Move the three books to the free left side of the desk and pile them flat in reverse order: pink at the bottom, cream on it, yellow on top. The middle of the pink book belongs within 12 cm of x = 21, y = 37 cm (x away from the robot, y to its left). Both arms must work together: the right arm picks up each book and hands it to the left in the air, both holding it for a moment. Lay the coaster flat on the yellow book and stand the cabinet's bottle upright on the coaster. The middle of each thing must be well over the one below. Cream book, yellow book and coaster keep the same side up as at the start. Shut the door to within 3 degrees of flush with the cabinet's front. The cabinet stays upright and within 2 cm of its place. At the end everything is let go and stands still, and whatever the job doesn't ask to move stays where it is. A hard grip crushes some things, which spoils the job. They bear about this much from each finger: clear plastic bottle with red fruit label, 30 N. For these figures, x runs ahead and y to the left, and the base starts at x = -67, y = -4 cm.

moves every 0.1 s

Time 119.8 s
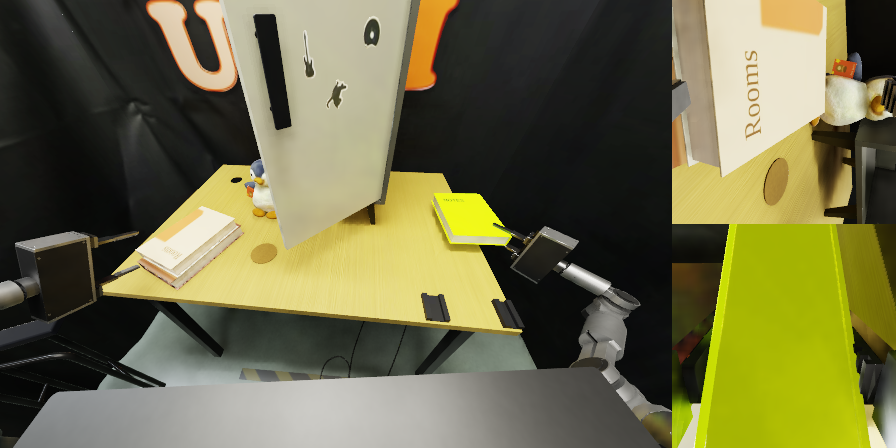C542 R625626382441502580500600498039e617620275 L364606344517546587522412542092e372627243 E498542

hold
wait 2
R495497497501499500490 L504498496500502500500
R490495493501497500490 L508496493500505499500
R489495492500496500490 L509497493500506498500
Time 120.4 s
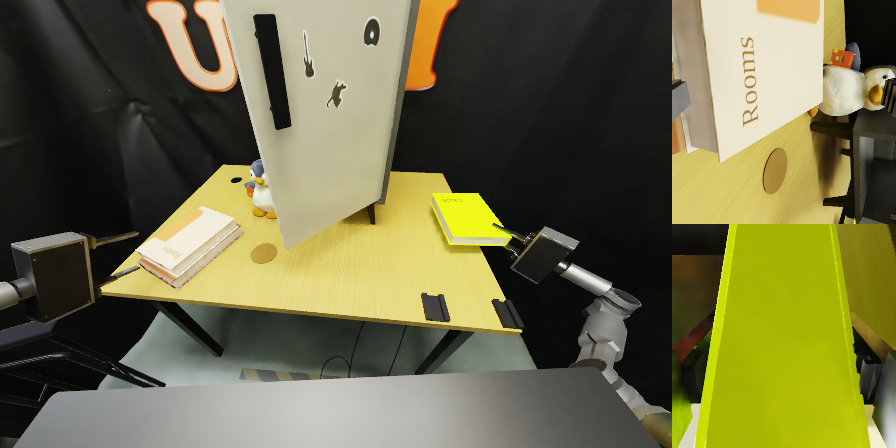C542 R622625380438501579501600499039e617621275 L366605343522546586523412541092e371627242 E498542

R489495493500497500490 L509497493501505498500
R489495493500497500490 L508497492501505498500
R489495492500497500490 L508496492500506498500
R492497495 L506497495500504499500
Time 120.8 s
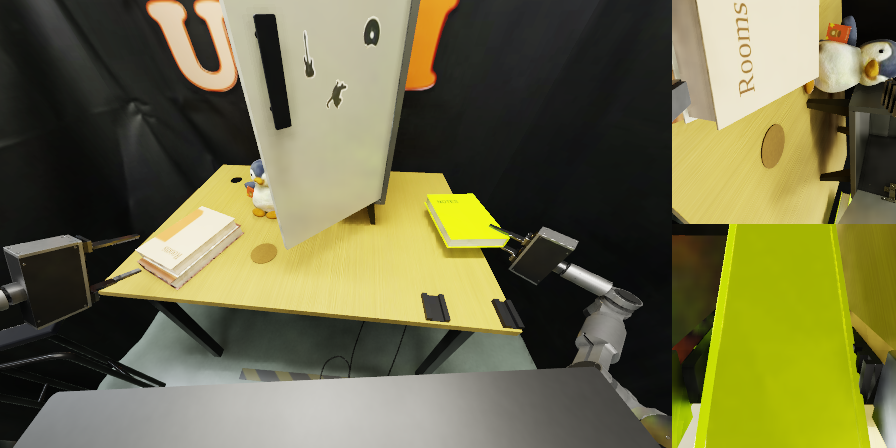C542 R618623377435501576501600499039e615622274 L370604340529545584524411539092e369626241 E498542

R492497495500498500490 L506498495501503499500
R490496493500496500490 L508497493501505498500
R489495493500496500490 L509497493500506498500
R490495493500497500490 L508497493500505498500
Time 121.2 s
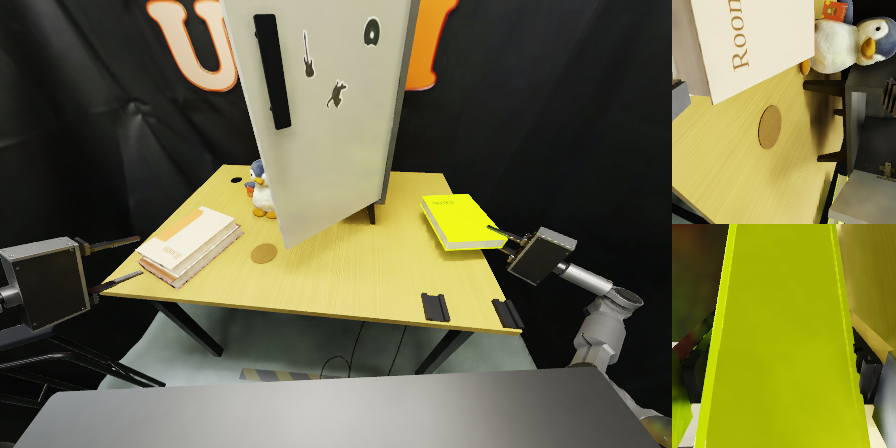C542 R614622375432502573501600499039e613623274 L373603337537543582524410536092e369626240 E498542

R489495492500497500490 L508496492501505498500e501500502
R489495492500497500490 L509496492501506498500e501500503
R493496495 L506497496501504499500
R493496495500498500490 L506498496500503499500
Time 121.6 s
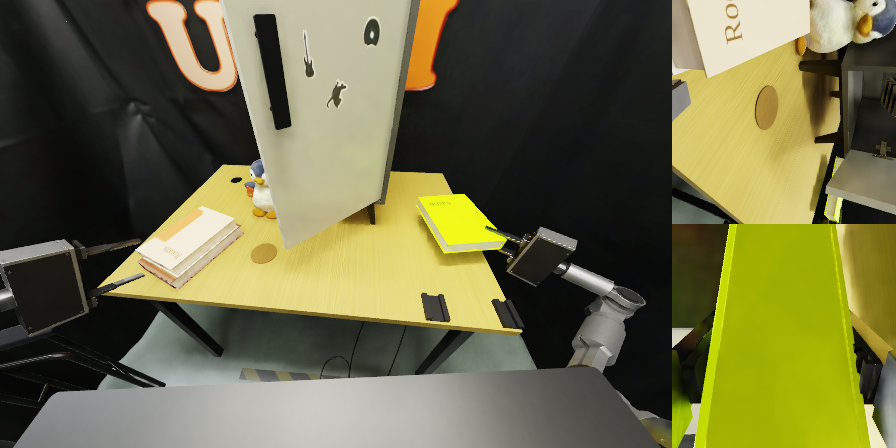C542 R610620372429502570501600499039e612624273 L377602334544542580525409534092e369626240 E498542

R490496494500496500490 L508497494500505498500
R489495493500496500490 L510497493501506498500
R489495493500497500490 L510497493501505499500
R489495492501497500490 L510497493501505498500
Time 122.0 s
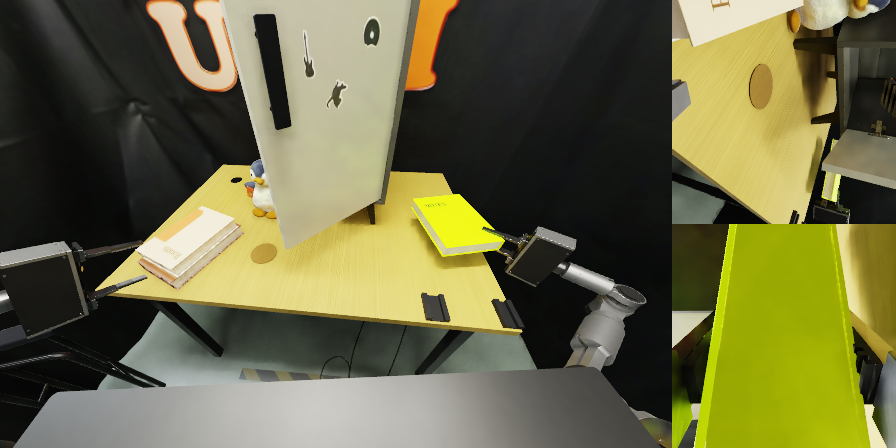C542 R605618369425502567501600499039e611624273 L381601331551539577525408531092e368626240 E498542

R489495492500497500490 L509497494501506498500
R493497496 L505498496500504499500
R493497496500498500490 L506498497500503499500
R491496493500497500490 L510498496501505498500
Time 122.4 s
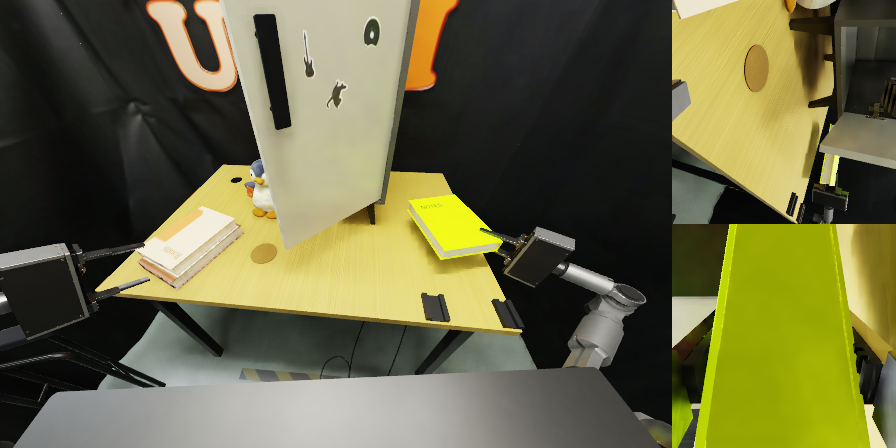C542 R602617366423502564501600499039e609625273 L384601329557538573525407529092e368625240 E498542

R489495492500496500490 L512498495501506498500
R489495493500496501490 L511498495500505498500
R489495493500497501490 L511498495500505498500
R489494493501497500490 L511498495501506498500
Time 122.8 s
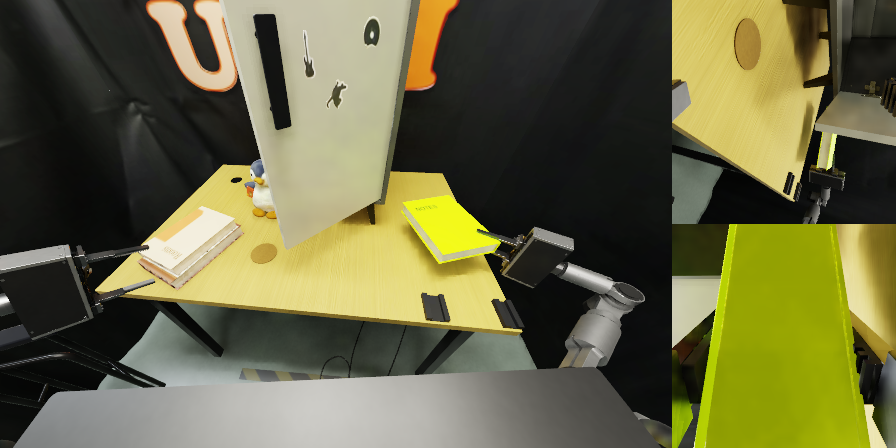C542 R597615363420501559501600499039e608625272 L389600327564536568524407526092e368625241 E498542

R493496495 L507498497501504499500
R493497495500498500490 L508499498500503499500
R491496494500497500490 L511499497500505499500
R490495493500497500490 L512498496501506498500
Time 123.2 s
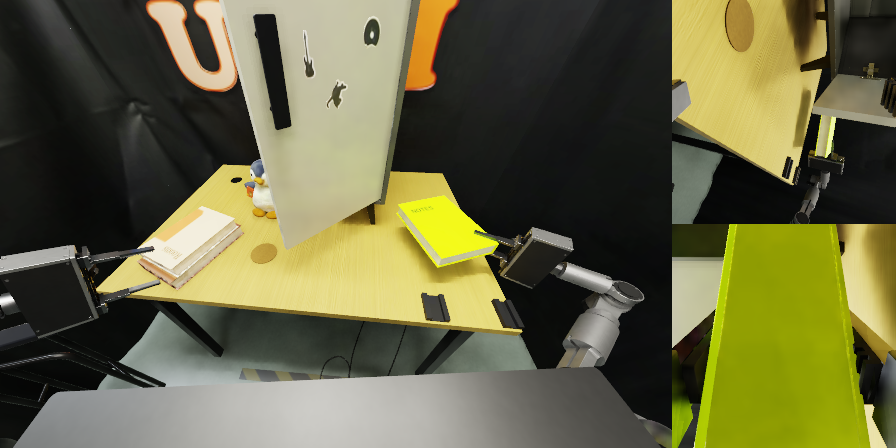C542 R593613360417501556501600499039e606625272 L393599326569534564524406524092e368625241 E498542

R489495493500497500490 L512498497501506498500
R489495493500497500490 L513499497501505498500
R489495492500496500490 L513498497501505498500
R493497495 L508499498500504499500
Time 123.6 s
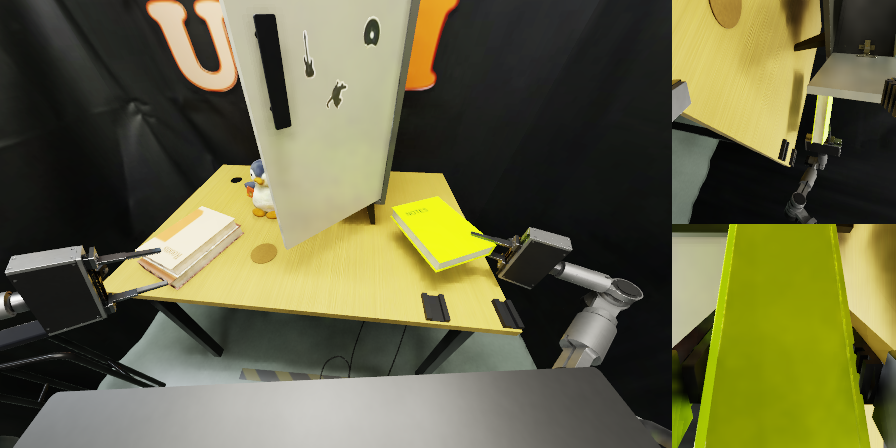C542 R589611356414502552501600499039e605626272 L398599324575531559523405521092e369626242 E498542

R493497496500498500490 L508499498500504499500
R490495494500498500490 L512499498501505498500
R489495493500497500490 L514499498501505498500
R489495493500496500490e500501497 L513499498501505498500
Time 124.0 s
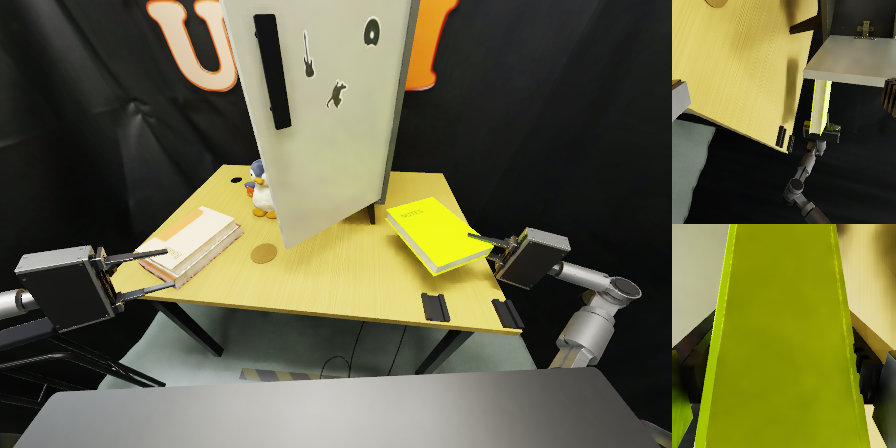C542 R584609354412502548501600499039e603626272 L403599324579529554522404519092e370626244 E498542

R489495493500497500490e499501497 L514499498501506498500
R490495492500497500490 L514499498500506498500
R493497495 L509499498500504499500
R493497495500498501490 L509499498501504499500
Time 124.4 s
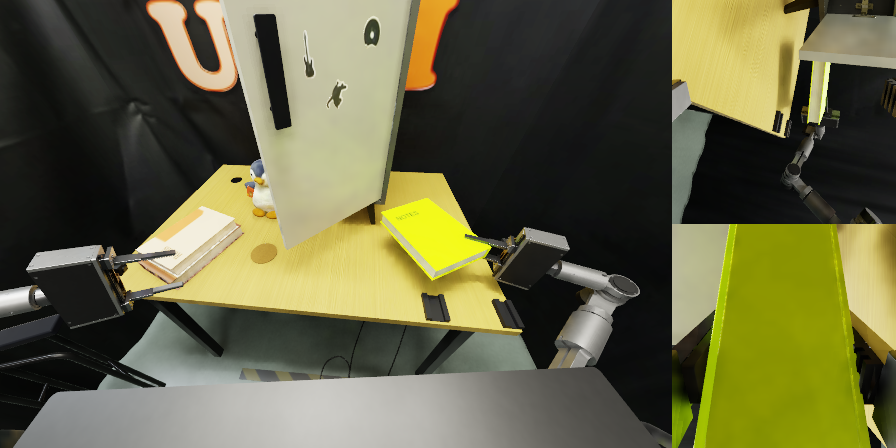C542 R581608351410502544501600499039e602627272 L408599323584527548521404516092e370626245 E498542

R490496494500497501490 L512500498501505498500
R489495493500497500490 L513499498500505498500
R489495493500497500490 L514499498500506498500
R489495493500497500490 L514499498501506498500
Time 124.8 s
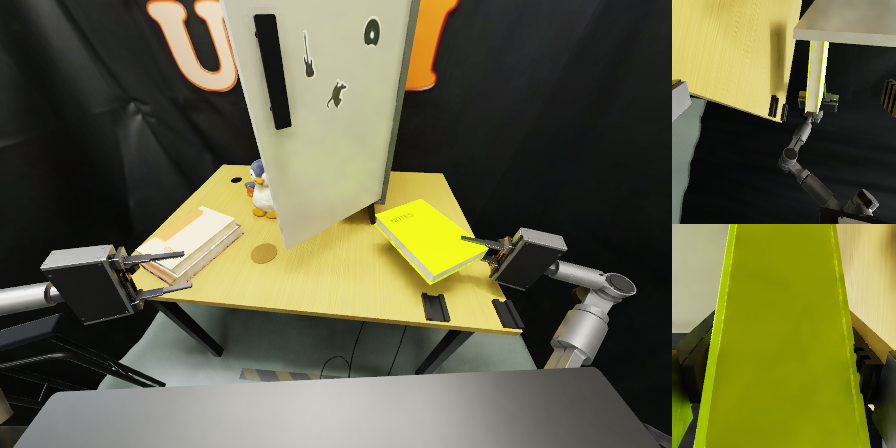C542 R576606347408502540501600499039e600627272 L414599322588524541520403514092e372626247 E498542

R489495493500497500490 L514499498501505498500
R494497496 L508499499500503499500
R493497496500498500490 L509499499500504499500
R490496494500497500490 L512499498501505498500
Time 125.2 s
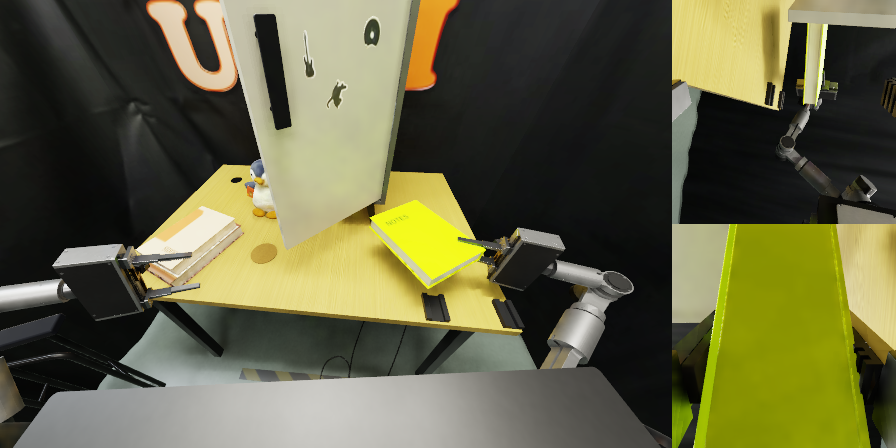C542 R572605345407502536501600499039e599627272 L418599321591522535518403512092e373627249 E498542

R489496492500496500490 L514499498501506498500
R489496493500497500490 L514499498501506498500
R489496493500497500490 L514499498501505498500
R489496493500497500490 L514499498501505498500
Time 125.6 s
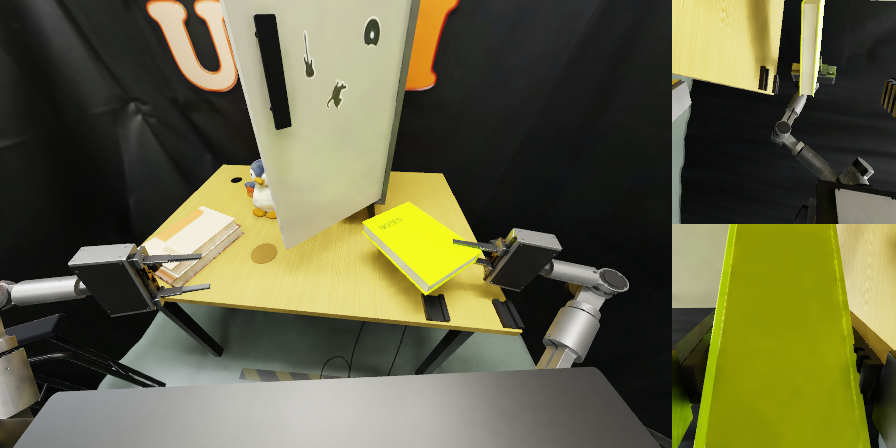C542 R568603341405502532502600499039e597627272 L424598320594518528516402510092e375627251 E498542

R493497496 L509499499500504499500
R492497496500498500490 L509499498500504499500
R490497494500497500490 L512499498501505498500
R489497492500497501490 L513499498501506498500
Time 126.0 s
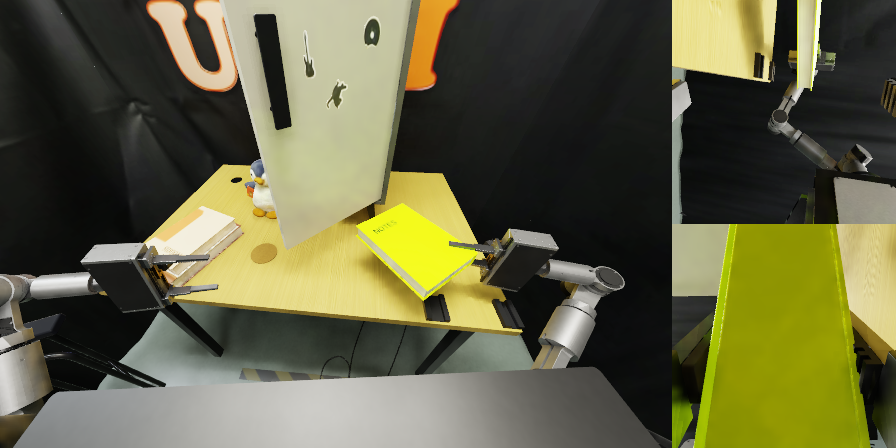C542 R564602339404502528502600499039e595628272 L429598320596516521515401508092e377627254 E498542

R489497493500497501490 L513499498500506498500
R488496493500497500490 L514499498500506498500
R489496493500497500490 L514499498501505498500
R493498496 L509499498501503499500
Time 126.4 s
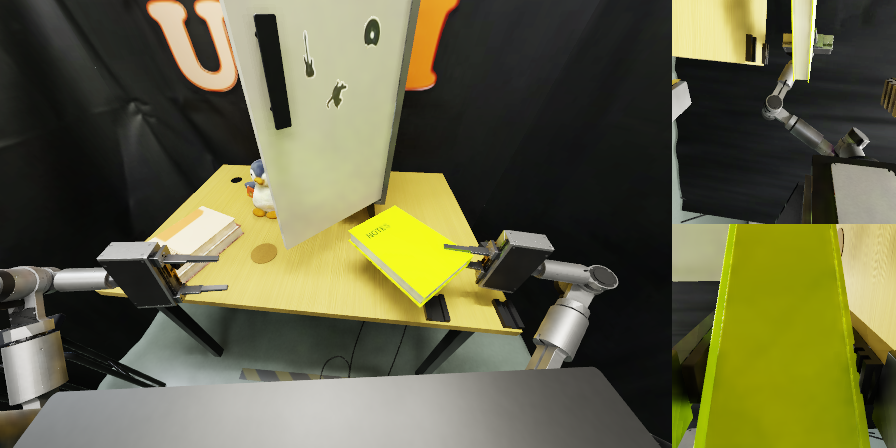C542 R559601335403502523501600499039e592628272 L434598319598513513513401506092e379627257 E498542

R493498496500499500490 L508499498501503499500
R490497494500498500490 L512499498501505498500
R488497492500497500490 L514499498500506498500
R489497493500497500490 L513499498500506498500
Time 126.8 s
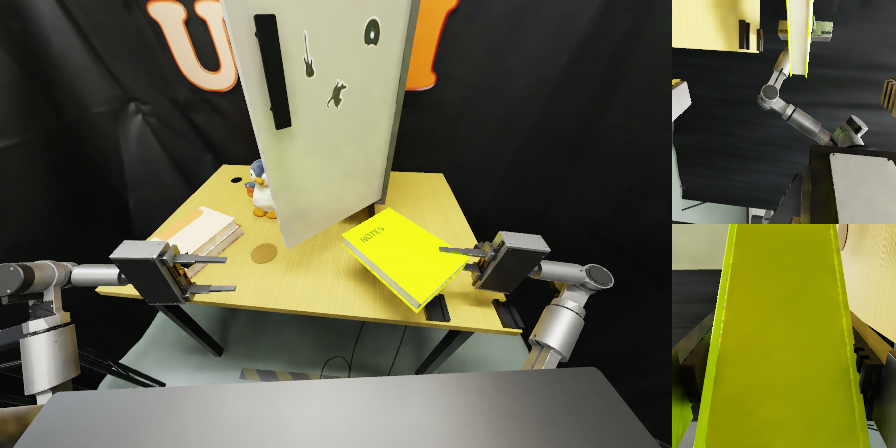C542 R555600332402502520502600499039e590628271 L439598318599511506511401505092e381627259 E498542

R489498493500497500490 L513499498501506498500
R489498493500497500490 L513499498501505498500
R493498496 L508499499500503499500
R492498496500498501490 L509499499500504499500
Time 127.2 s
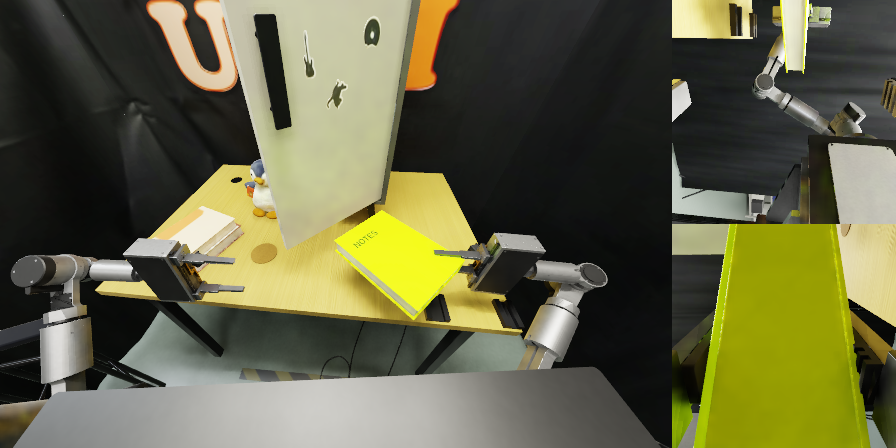C542 R551600330401502516502600499039e587628271 L444598317600509499509400503092e384627262 E498542

R490498494500497501490 L512499498501505498500
R489497492500497500490 L513499498501505498500
R488497493500497500490 L514500498501506498500
R488498493 L514499498501506498500
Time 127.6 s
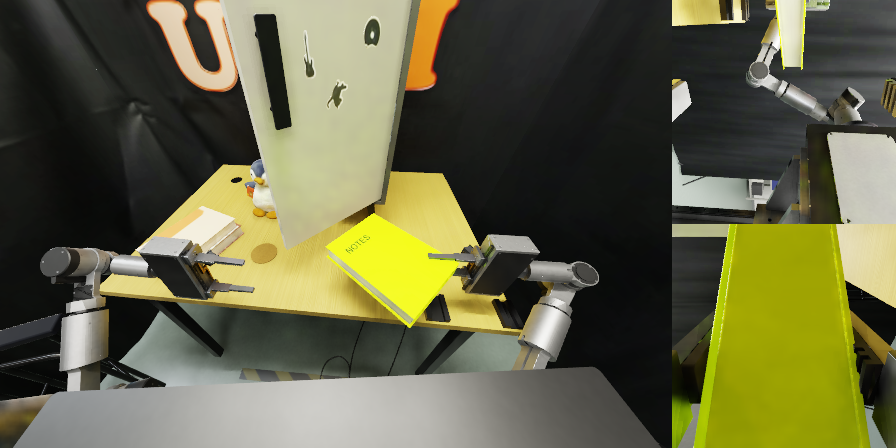C542 R547599327401502512502600500039e585628271 L449598317600506492506400502092e386626265 E498542

R489497493500498500490 L513499498500505498500
R493498496 L508499499500503499500
R493499496500498500490 L508499499501503499500
R491498495500497500490 L512499498501503499500
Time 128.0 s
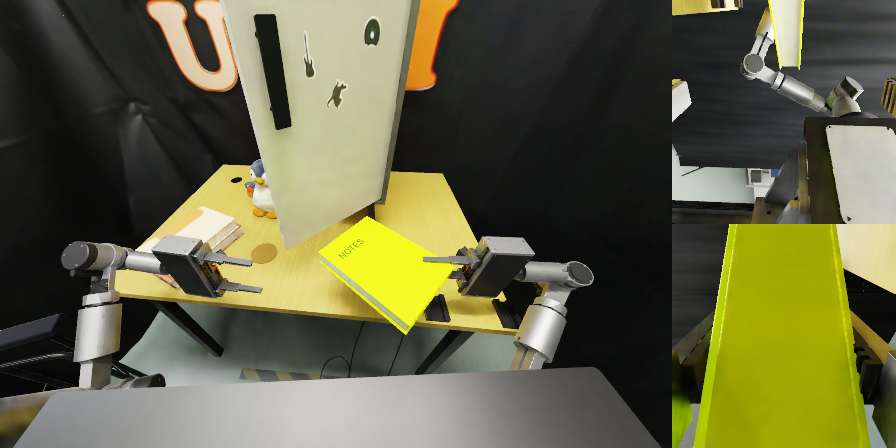C542 R543598323400502508502600500039e582628270 L454598316599504485504400501092e389626267 E498542

R490498494500496500490 L514499497500503499500
R490498493500496500490 L514499497500504498500
R490498493500497501490 L513499497501504498500
R489498494500497501490 L514499497501504499500
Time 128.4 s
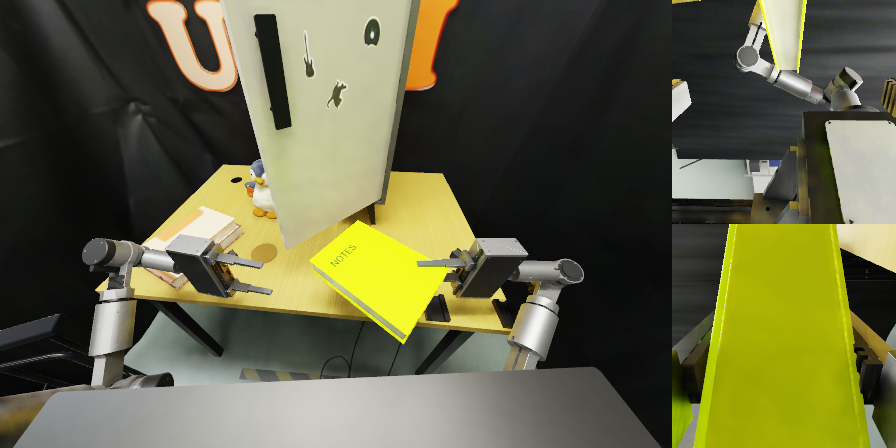C542 R538598320400501502501600500039e580628270 L460598315598502480502400500092e393626269 E498542

R491499495 L511499498500503499500
R493499496499498500490 L510500498e502500500
R492499495499496500490 L513500497
R491499495500496500490 L514500496
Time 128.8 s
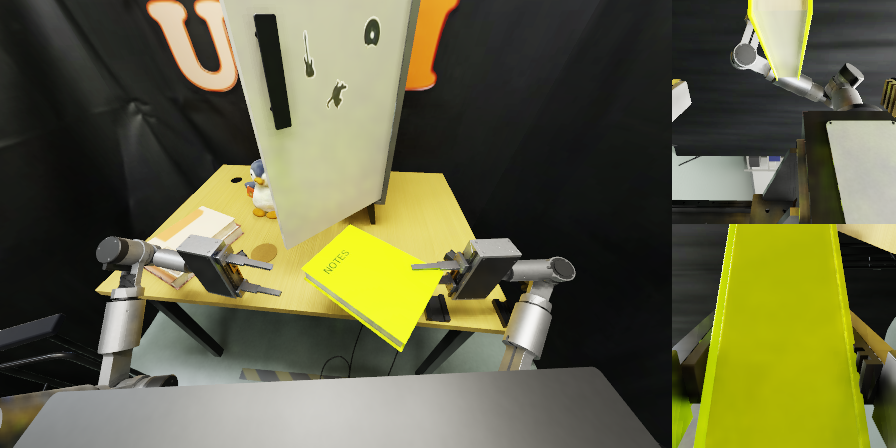C542 R535597318400502497502600499039e578628270 L465598313598501478501400500092e395626269 E498542

R490499495500497500490 L514500497500501500500
R491499495500497500490 L513500497
R491499495500496500490 L513499497
R491499495500496500490 L514499497500501499500
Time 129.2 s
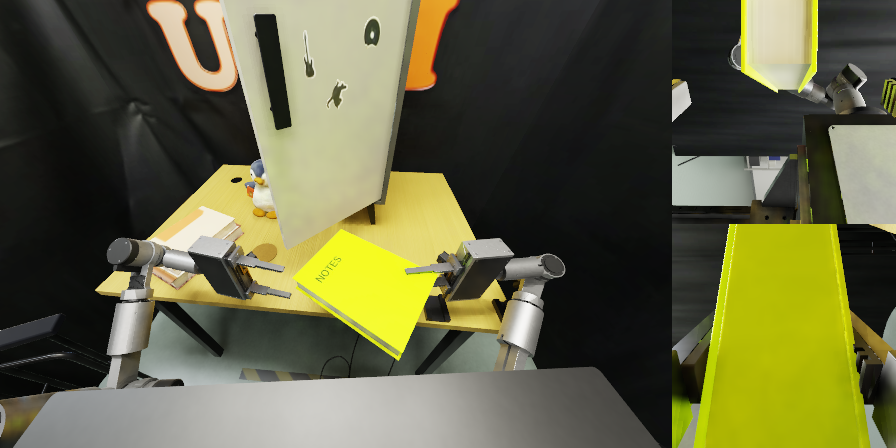C542 R531597315400502491502600500039e576627270 L471597312597501477501400500092e399627268 E498542

R493499496 L510500497
R493500496500498500490 L510500497
R493500497500497500490 L511499497
R494499497500497500490 L510499498
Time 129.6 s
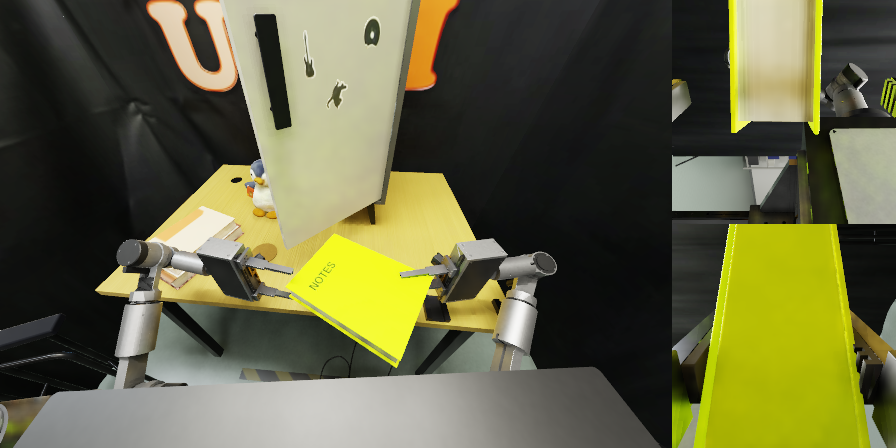C542 R528597313401502487502600500039e575627270 L476598311597500476500400500092e402627268 E498542

R494499497 L509500498
R494500497500498501490 L508500498
R495500498 L507500498
R496499498499498500490 L507500498
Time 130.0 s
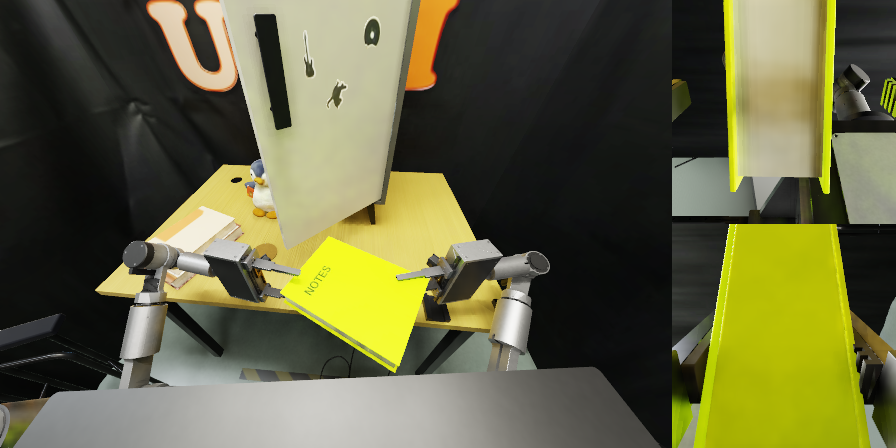C542 R526597311401502484502600500039e574627270 L479598310597500476500400500092e404628267 E498542

R496499498 L506499498
R496499499 L505499498
R497500499500499500490 L505500499
R497500499 L505500499
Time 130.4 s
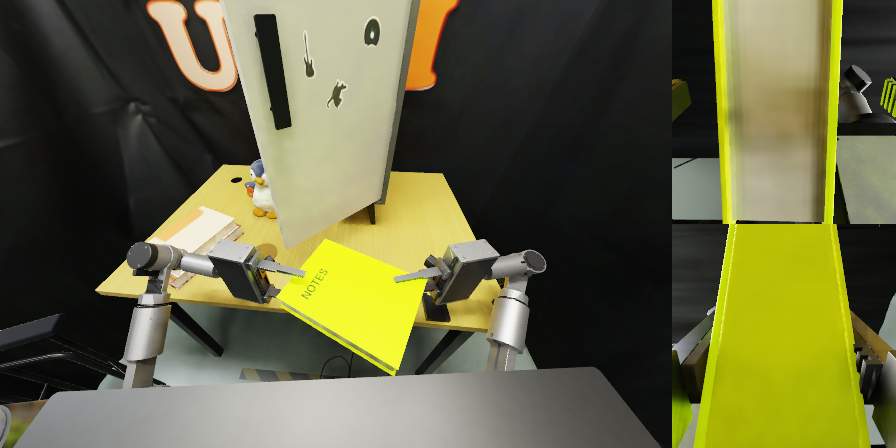C542 R525597310402502482502600500039e573627270 L481598310597501476500400500092e405628267 E498542

R497499499500499500490 L504500499
R497499499 L504500499
R497499499500499500490 L504499499
R497500499 L504499499
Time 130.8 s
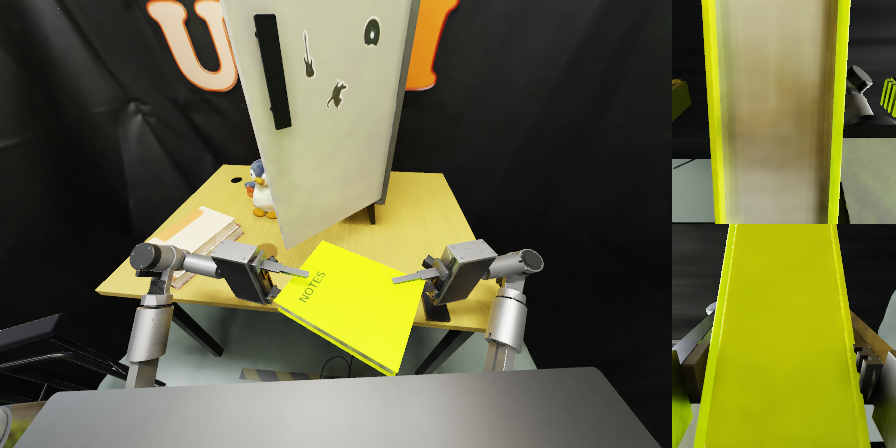C542 R524597309402502481502600500039e572627270 L483598309597500476500400500092e407628266 E498542

R497500499500499500490 L504500499
R497499500 L504500499
L502498499500500500460
L500496500500500500460
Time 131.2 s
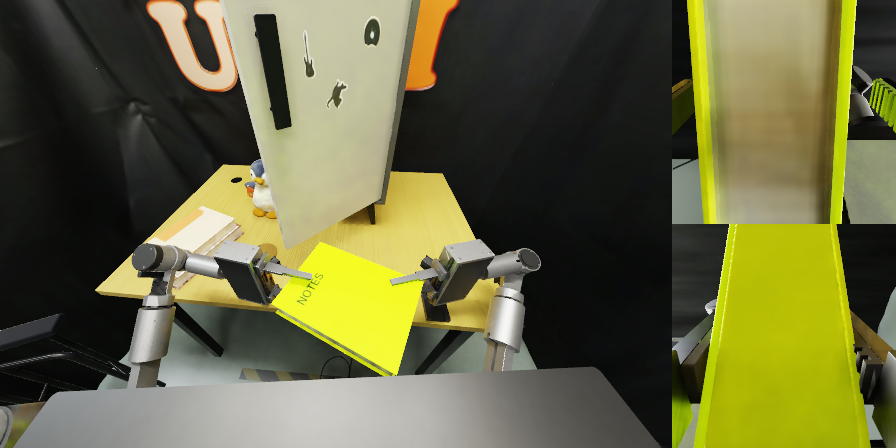C542 R523597309402502479502600500039e572627270 L484597309597501476501400500075e407628266 E498542

L500495500500500500460
L500497500500500500460
Re505501499 L500499500501500500460
Re505501499 L500499500500500500460
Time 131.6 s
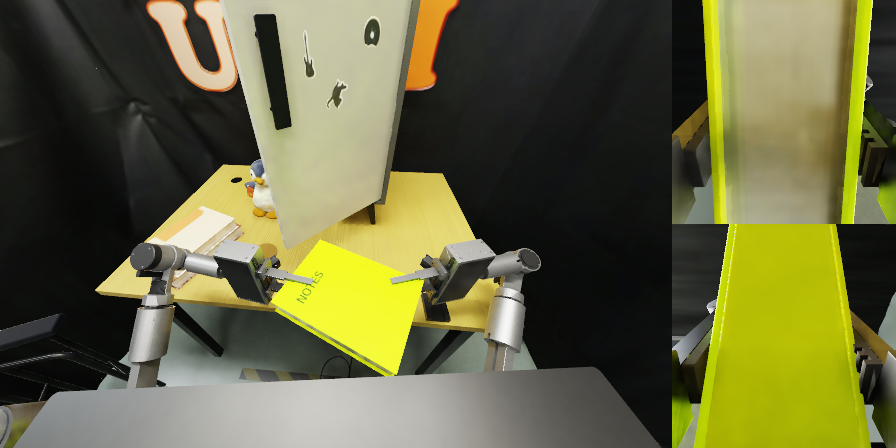C542 R523597309402501480501600502039e573627270 L484597309597501477501400499040e407628266 E498542

L500499500500500500460
L500499500500500500460
L501499500500500500460
hold
R500500500499499500535
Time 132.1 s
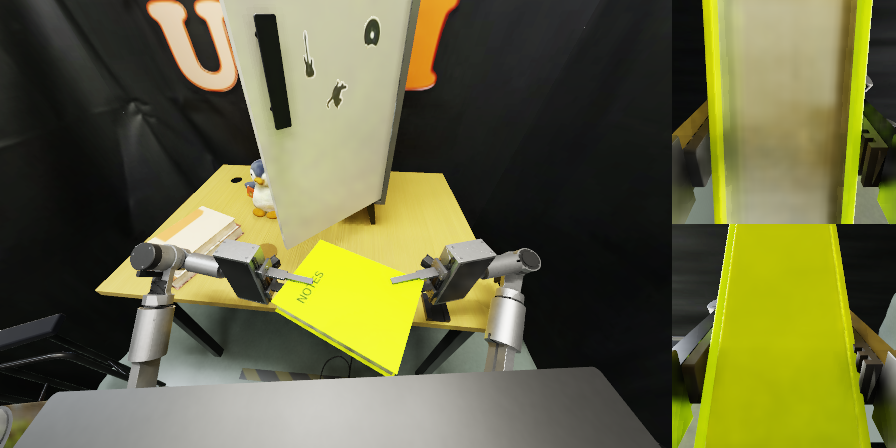C542 R523597309402501480501600500042e573627270 L484597309597501477501400499040e407628266 E498542

R500500500500499500535
R500500500501500500530
R500500499501500500517
hold
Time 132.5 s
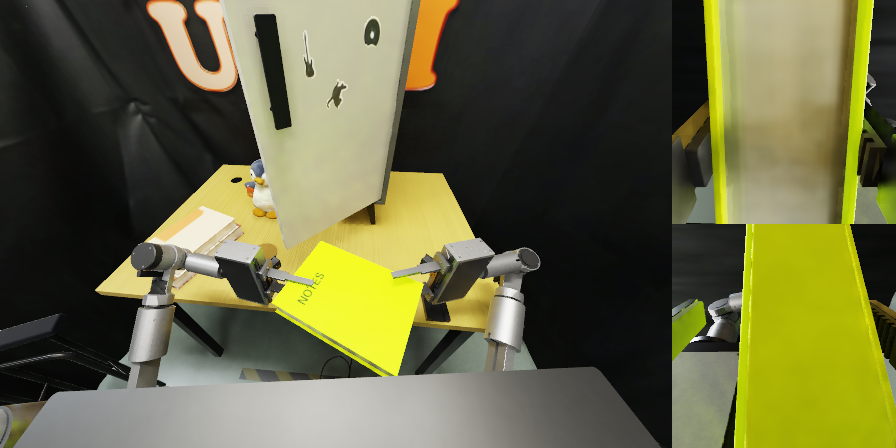C542 R523597310402501480501600500074e573627270 L484598309597502476502400500040e407628266 E498542

hold
hold
hold
R505500501500500500518 L494499499
R510500503500501500518 L488500498
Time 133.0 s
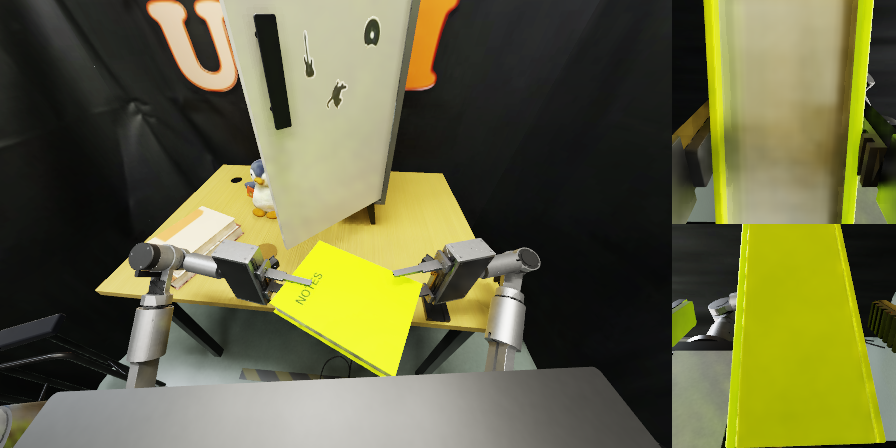C542 R523597310402501479501600500083e573627270 L484597309597502476502400500040e407628266 E498542

R511500503500501500509 L486501497500499500490
R511501503 L486500497
R511501503 L486500497500499500490
R511500503 L487500498
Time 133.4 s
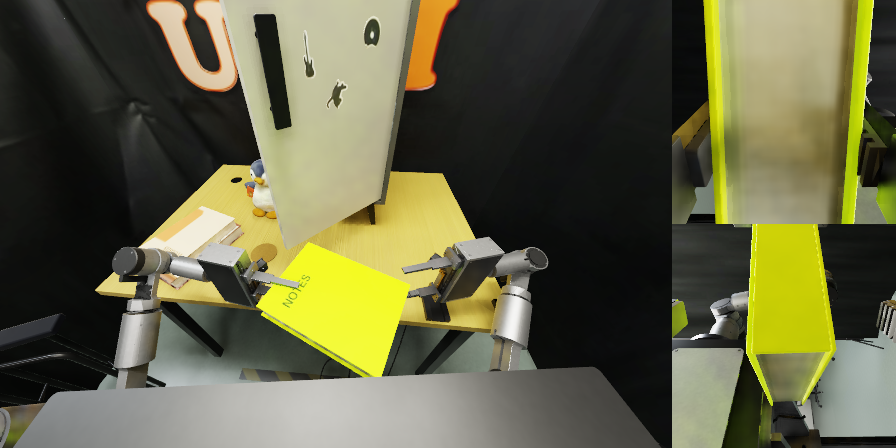C542 R529597311402501480501600500091e577627272 L477597307597501477501400499040e403629264 E498542

R511500503 L486501498500498500490
R511501503500501500500 L486501497
R506501501 L492501498
R501498501500502500500 L492500499
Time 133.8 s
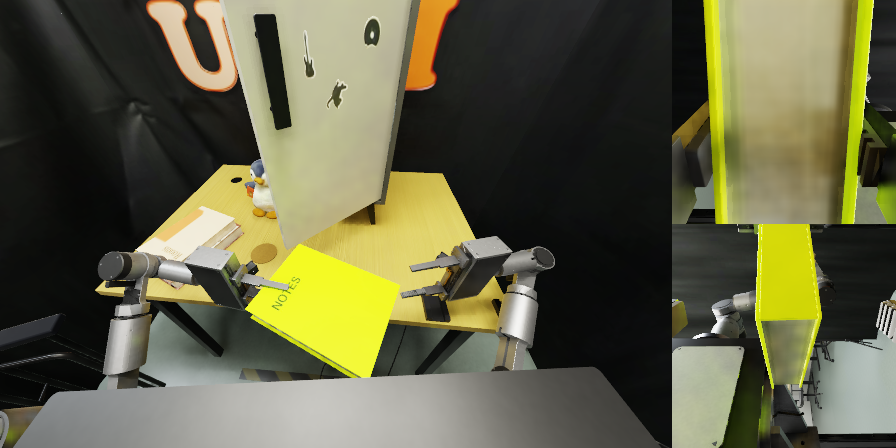C542 R532597312402501482501600500091e579627273 L472598306598501479501400499040e400630262 E498542

R499497503500504500500e503503495 L488500498500499501490
R499497503500504499500e503503494 L486500498
R499497503500504499500 L486500498
R498497504500504500500 L486500498500499500490
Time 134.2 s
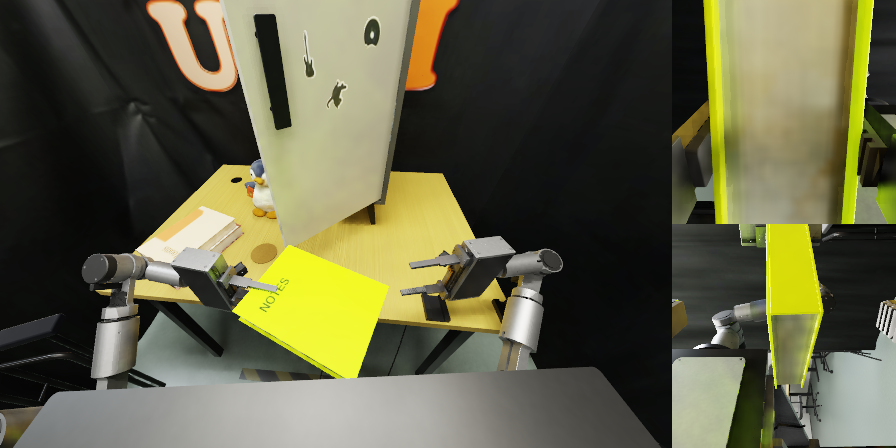C542 R532596313401502487502600500091e580628271 L466597305598502480502400499040e396630261 E498542

R499497504500504500500 L486501498
R499497503500504499500 L486501498
R498497503499504499500 L486500498500499500490
R498496503500505500500 L486500500
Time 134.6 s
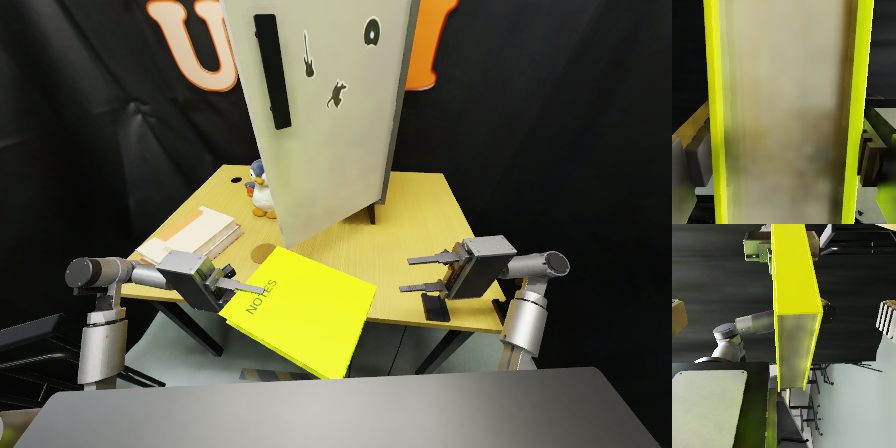C542 R531595315400503493503600500091e579628270 L460598305598502481502400500040e393630260 E498542

R497496503500505500500 L486501501
R497496504500505499500 L486500501
R497496504500505499500 L486500501
R497496503500504500500 L486500501
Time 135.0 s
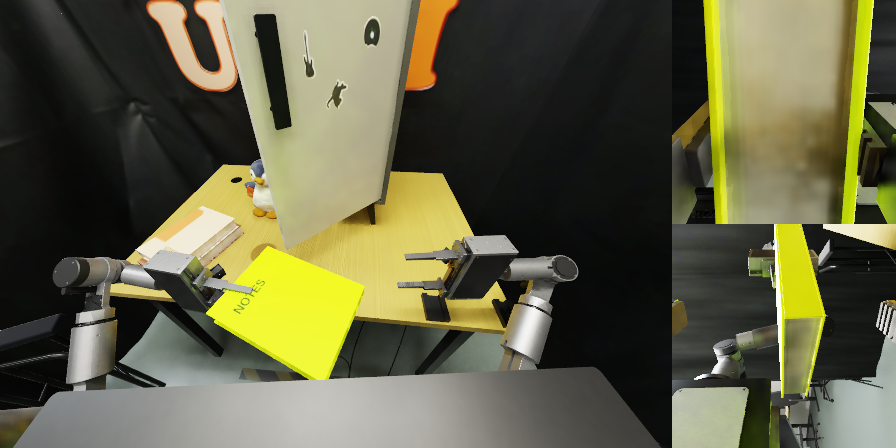C542 R530593316400503501503600500091e577628268 L454598305598502482502400500040e389629260 E498542

R497497503500504500500 L486500501
R496496504500505499500 L486500501500500501490
R497496503499505499500 L487500502
R497497503500504500500 L488500503
